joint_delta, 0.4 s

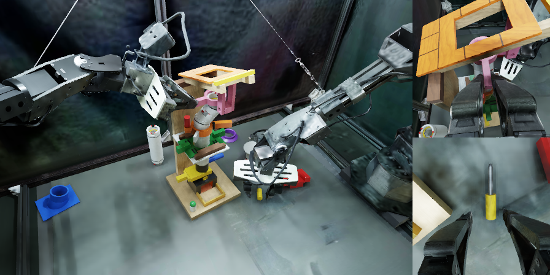R joints -17 14 27 -10 50 112, 125 -132 19, 13 -5 -99, -51 -86 -2, 38. L joints 39 -2 11 -54 40 66, 219 12 299, 0 -88 -48, -100 -1 1, 8. Camera -225 189 633, 67 -32 -67, -42 -91 1

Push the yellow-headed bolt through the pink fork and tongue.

R494505505501501499501 L500500500500500500492
